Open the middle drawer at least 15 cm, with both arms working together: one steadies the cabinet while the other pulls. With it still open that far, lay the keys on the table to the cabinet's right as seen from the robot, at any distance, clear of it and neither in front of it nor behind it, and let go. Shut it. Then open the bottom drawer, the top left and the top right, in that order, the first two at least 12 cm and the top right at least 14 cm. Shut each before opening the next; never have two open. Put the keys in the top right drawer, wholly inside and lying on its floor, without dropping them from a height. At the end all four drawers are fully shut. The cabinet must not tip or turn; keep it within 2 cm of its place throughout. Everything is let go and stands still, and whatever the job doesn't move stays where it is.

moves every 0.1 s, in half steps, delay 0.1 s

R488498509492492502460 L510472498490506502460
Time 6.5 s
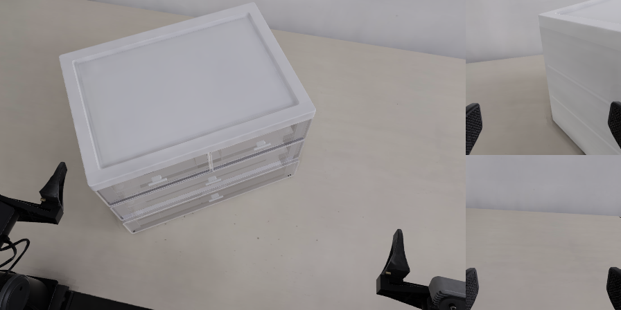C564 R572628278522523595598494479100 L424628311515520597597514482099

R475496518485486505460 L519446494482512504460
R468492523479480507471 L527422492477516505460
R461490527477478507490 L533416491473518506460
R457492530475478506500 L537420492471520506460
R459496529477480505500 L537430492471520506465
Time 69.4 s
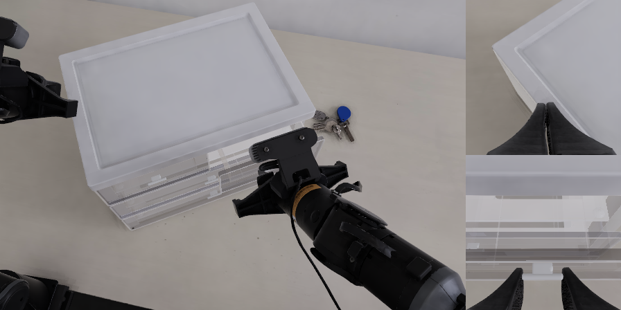C564 R517634306476573564593500536028 L439608328520577561595500469000

R536502412495500497490
R537502414495500497490
R537502414
R536502419495500497490
R533502427
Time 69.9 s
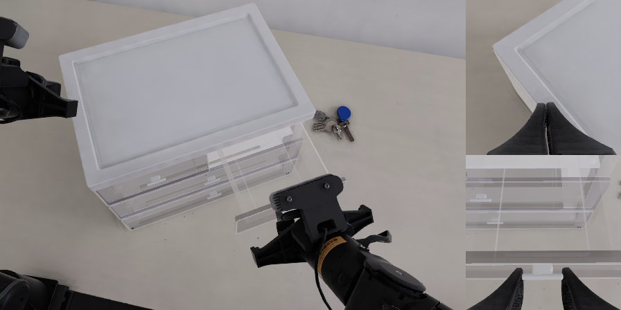C564 R523634289477575561594500535028 L439608328520577561595500469000

R527502445
R525502454498500498490
R522502460
R519502465
R516502472
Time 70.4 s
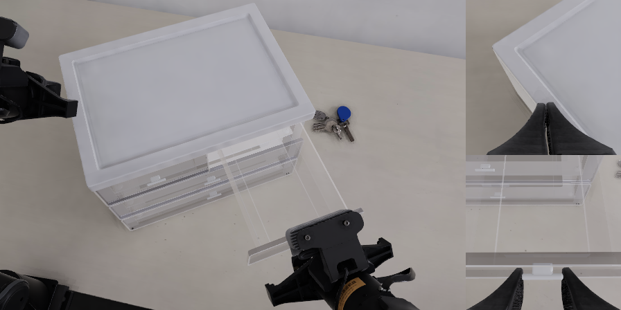C564 R527634278477577560594500535029 L439608328520577561595500469000

R515502476
R514502481500500498490
R514502481
R515502483
R515502483
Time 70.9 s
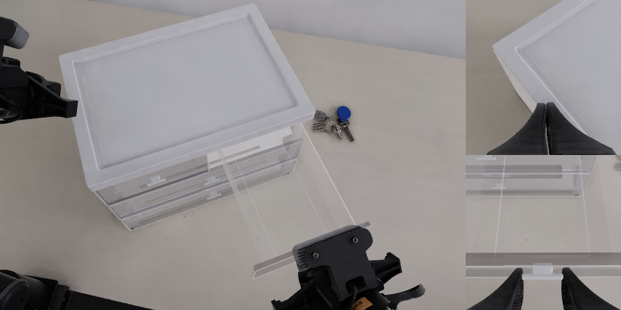C564 R529634274478577559594500535029 L439608328520577561595500469000

R512502489
R509502494
R508502498
R508502500
R508502500
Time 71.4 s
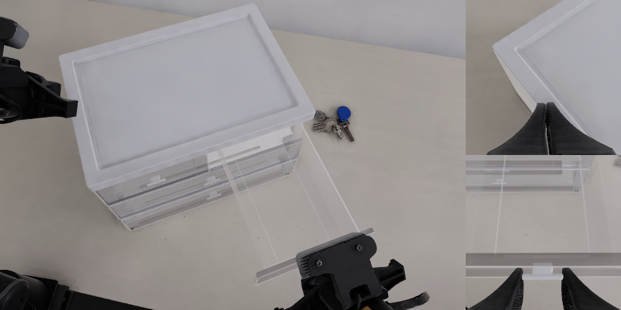C564 R529634272478578559594500535028 L439608328520577561595500469000

R508502500
R506502501
R506502501
R504502501
R504500501
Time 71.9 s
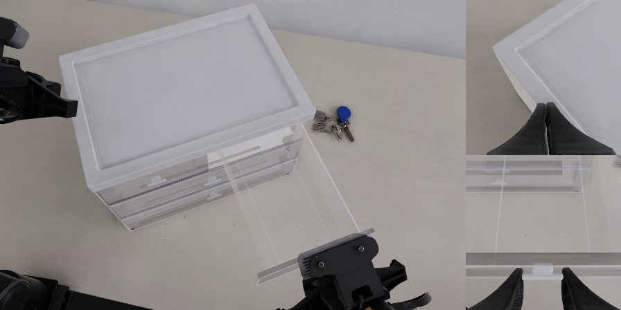C564 R530634272477577559593500536028 L439608328520577561595500469000

hold
hold
R502500500500502498519
R502500500500500500519
R500500500500500500513
hold
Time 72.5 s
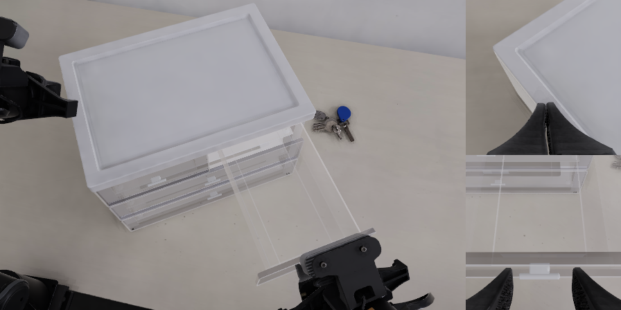C564 R530634272477577560593500536045 L439608328520577561595500469000

hold
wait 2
R502474491499500516500
R506446482500498531500
R516422480503502540500
R523410483502506545500
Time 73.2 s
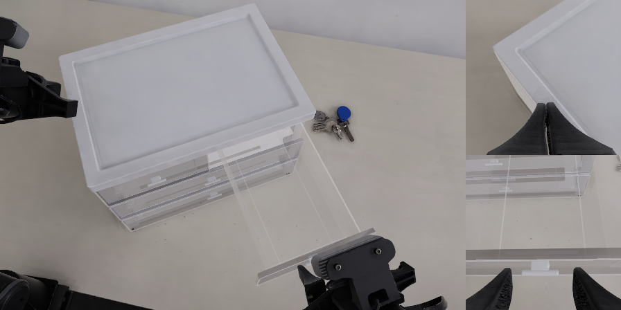C564 R531629271470574560593509536046 L439608328520577561595500469000

R521418512500522531500
R516426537498534517500
R514446565497542503500
R507464578495542495500
R499480560495528495500
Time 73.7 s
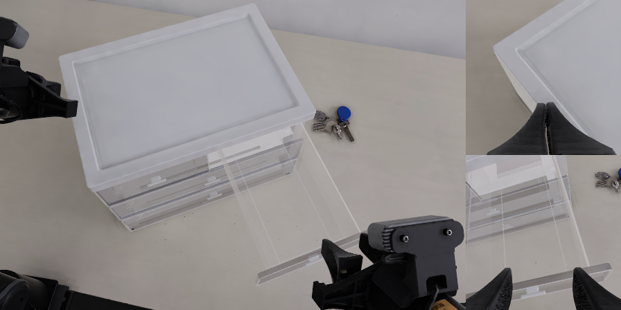C564 R536615277473569567596522516046 L439608328520577561595500469000

R501488561495524495500
R509492570493526495500
R509494570495526495500
R514498573493526497500
R520504575491526498500
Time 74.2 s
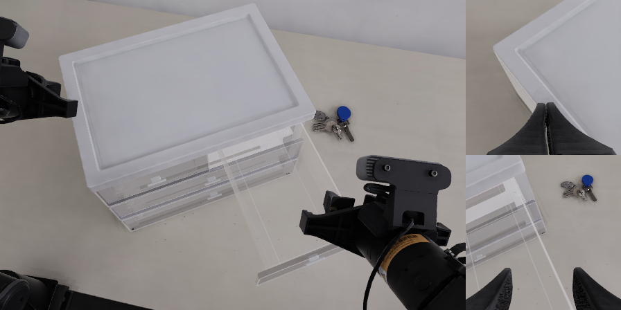C564 R539615290492574567599516494046 L439608328520577561595500469000

R525504578492528500500
R529510578490526500500
R531514579490526502500
R536518580488526503500
R522510557493516504500
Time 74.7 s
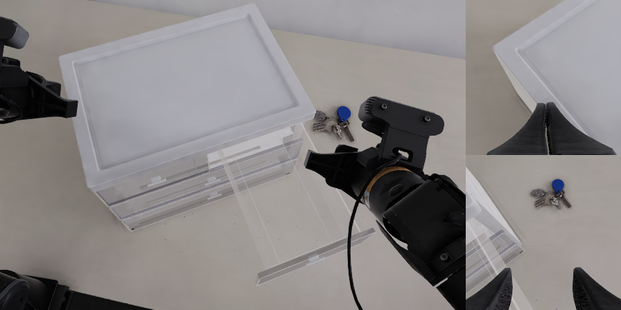C564 R546619305507580560596511473046 L439608328520577561595500469000

R522514555491516506500
R525518560489518506500
R534526572486522509500
R522518553491514508500
R518522553491512506500
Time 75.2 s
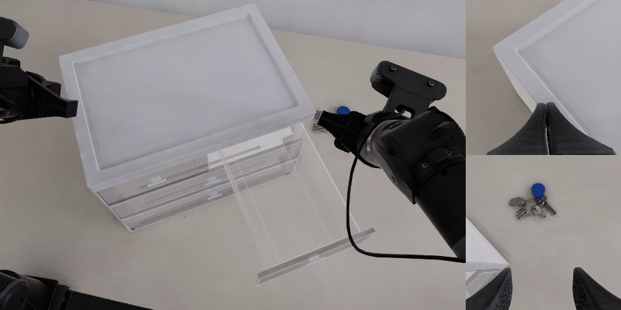C564 R552624316514585550590510458046 L439608328520577561595500469000

R516526562491510506500
R521532577489512506500
R516524556491510506500
R512526555493508504500
R511534559491506504500
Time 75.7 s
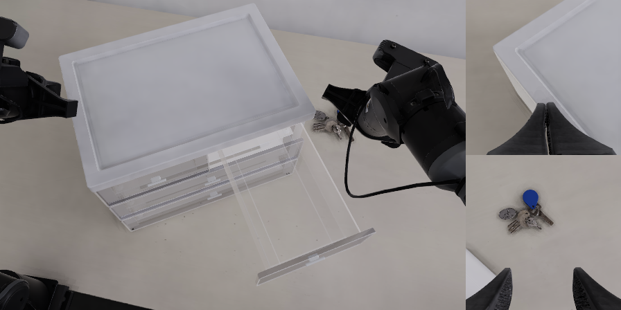C564 R556631328515589542587509451046 L439608328520577561595500469000

R513542569488506503500
R511532549491504504500
R506536546492504502500
R505542552492502502500
R505552562490502500500
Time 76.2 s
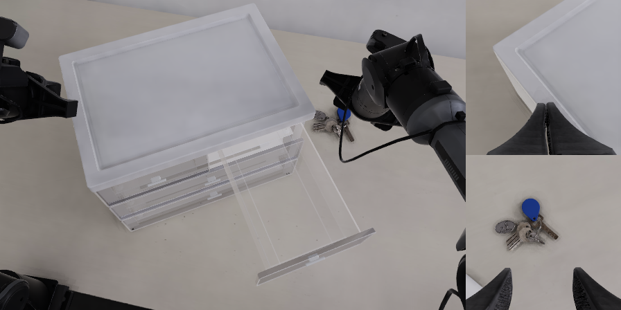C564 R558639339516592536585506448046 L439608328520577561595500469000

R506538546492502502500
R505542540492502502500
R505546542492502502500
R504550546492502502500
R504546538492502502500
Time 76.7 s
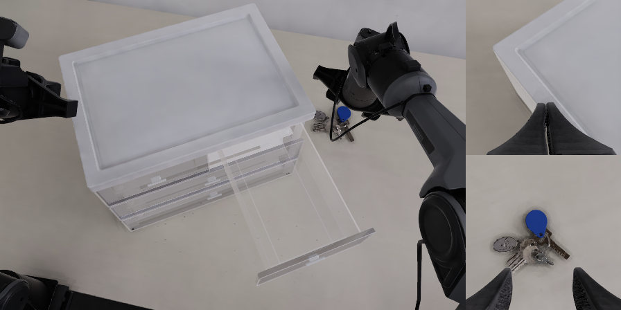C564 R559650348516594530585502447046 L439608328520577561595500469000

R504538530494502501500
R505530523
R504524520496502501500
R504518518
R503514516
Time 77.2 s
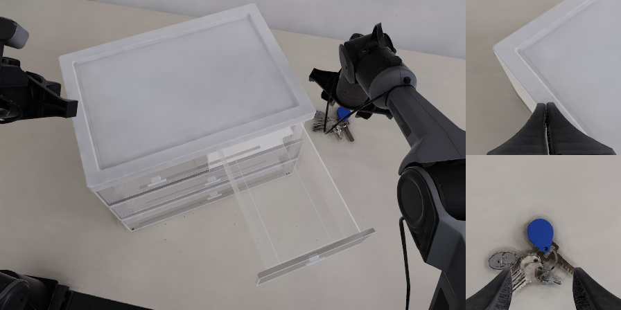C564 R559659353517595525584499446046 L439608328520577561595500469000

R503510514
R505510513498500502500
R503510514
R503510514
R502506508
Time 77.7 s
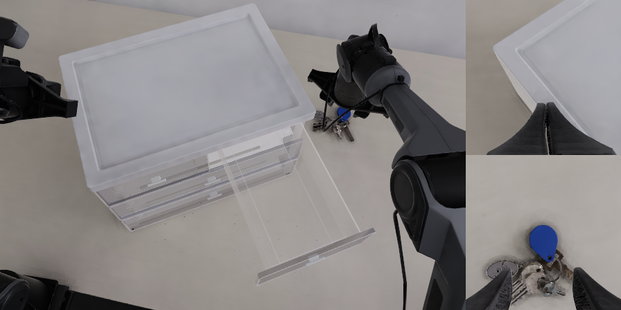C564 R559662355517596524585498447046 L439608328520577561595500469000

R501500506
R503496505
R501494506
R501494506
R501494506
R501496504
